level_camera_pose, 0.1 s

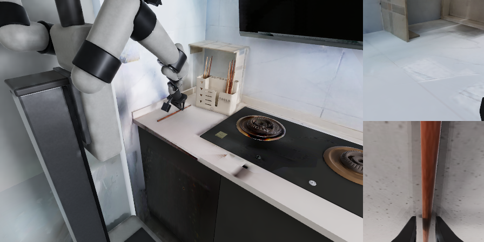R -3 543 1103, 29 91 29, -73 1 68, 14. L -114 55 1042, 54 61 58, -43 79 -43, 89. Camera 557, 0 49 87, 100 1 0
R499636526529591529427501568014 L471514510554561558457579457089

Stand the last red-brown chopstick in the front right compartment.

R499636526529591530427501568013
